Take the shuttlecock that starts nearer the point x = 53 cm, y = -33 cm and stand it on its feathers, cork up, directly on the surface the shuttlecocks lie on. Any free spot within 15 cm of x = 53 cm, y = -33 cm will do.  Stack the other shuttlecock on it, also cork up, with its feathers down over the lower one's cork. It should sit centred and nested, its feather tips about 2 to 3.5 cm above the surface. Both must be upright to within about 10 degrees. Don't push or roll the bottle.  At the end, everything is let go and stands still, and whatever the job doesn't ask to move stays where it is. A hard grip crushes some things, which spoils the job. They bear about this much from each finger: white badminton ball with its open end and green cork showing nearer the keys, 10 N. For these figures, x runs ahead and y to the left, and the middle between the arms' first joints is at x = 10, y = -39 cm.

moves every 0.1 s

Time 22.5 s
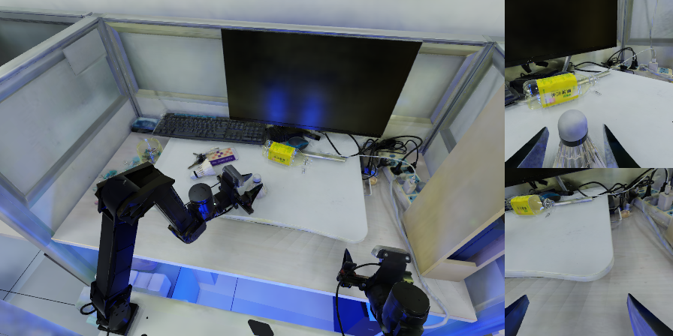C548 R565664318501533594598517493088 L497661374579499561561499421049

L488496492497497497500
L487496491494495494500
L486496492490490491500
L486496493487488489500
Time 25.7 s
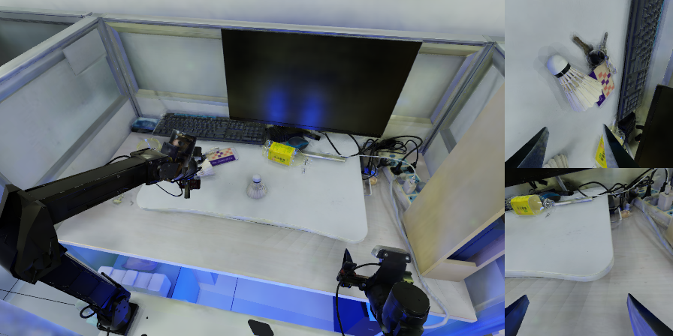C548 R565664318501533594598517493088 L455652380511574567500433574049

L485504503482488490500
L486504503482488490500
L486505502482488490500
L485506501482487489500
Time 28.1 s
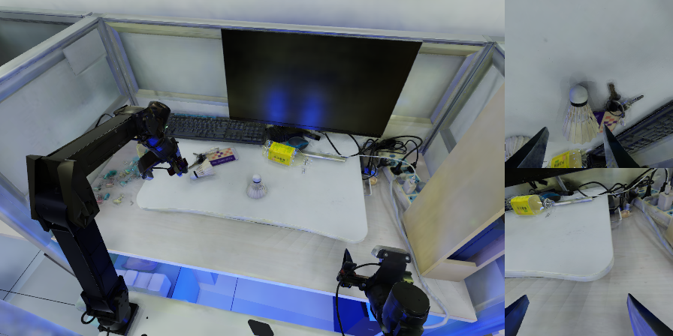C548 R565664318501533594598517493088 L443655386522594528448487585049

hold
hold
L502505501500501500495
L504509503500501500495
L507519506500502500495
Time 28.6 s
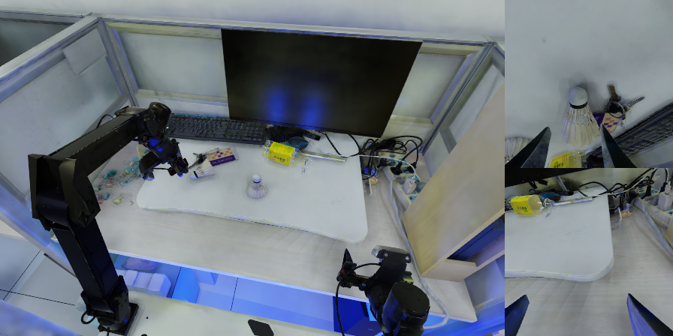C548 R565664318501533594598517493088 L443657386522594527449488585045

L509525508500502500495
L509524508501502500495
L508519507501502500495
L506515506
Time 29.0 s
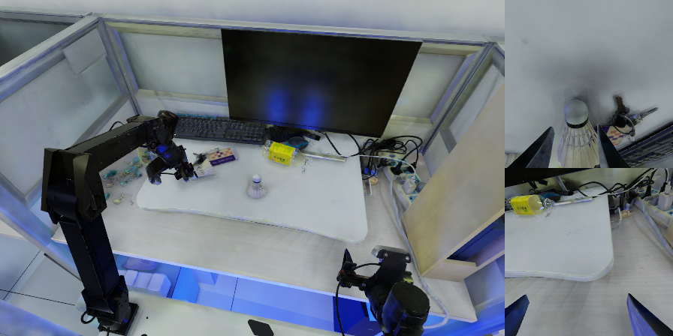C548 R565664318501533594598517493088 L446665389523594526450488586039

L505513504
L504511503
L504509503
L503508503
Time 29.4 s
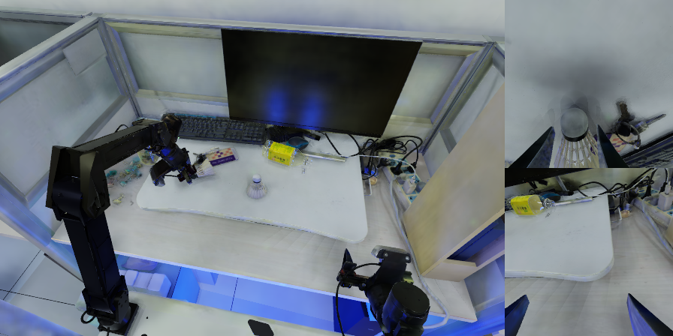C548 R565664318501533594598517493088 L447668390523594527451488586038

L502508502
L502509502
L502508502
L502506501
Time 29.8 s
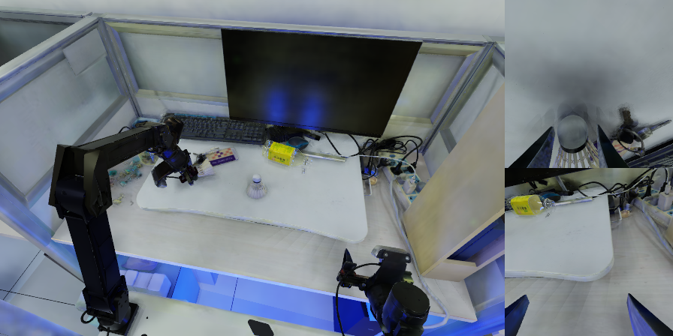C548 R565664318501533594598517493088 L448671390523594526451488586038

L501503501
L500502500
hold
hold
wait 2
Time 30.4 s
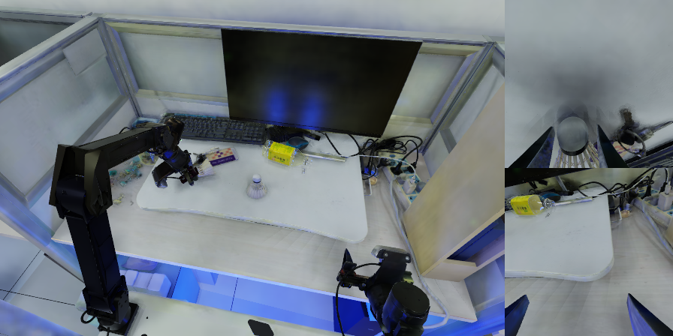C548 R565664318501533594598517493088 L448671390523594527451488586038

hold
hold
L500500500500501500495
L500500500500501500495
L500500500500500500495
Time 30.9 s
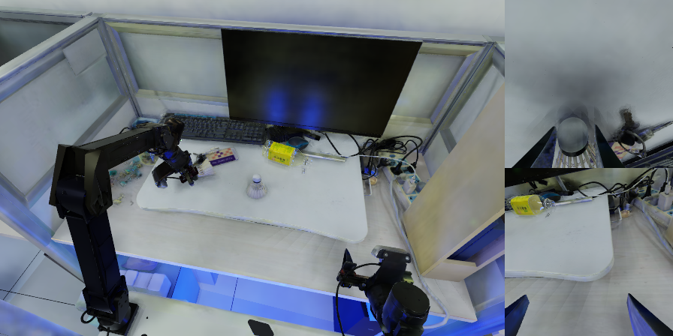C548 R565664318501533594598517493088 L448671390523594527451488586033

L500500500500500500495
L500500500500500500495
L500500500500500500495
L500500500500500500495
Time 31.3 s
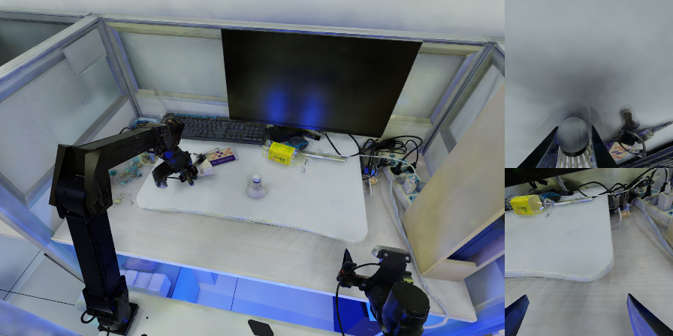C548 R565664318501533594598517493088 L448671390523594527451488586027

L500500500500500500495
hold
hold
hold
L500493500
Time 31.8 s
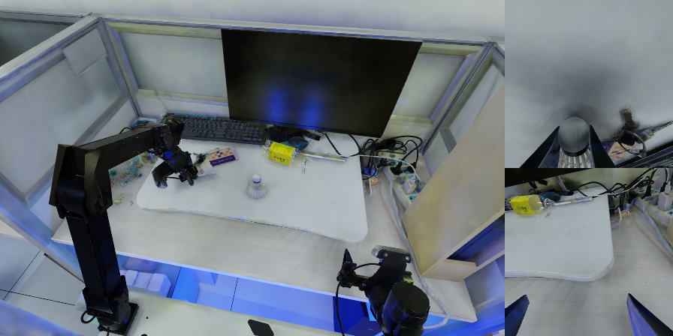C548 R565664318501533594598517493088 L448671390523594527451488586025

L500486500
L502480498503503503500
L503477496506506506500
L505478494510510509500
